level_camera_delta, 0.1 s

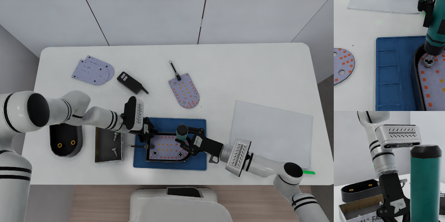R 26 715 126, -89 23 40, 41 0 91, 32. L -72 802 155, 58 82 -2, -3 0 -100, 3. Camera 852, -3 96 29, 100 3 0

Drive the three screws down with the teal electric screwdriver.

R500508499500500500468 L500500500500500500497
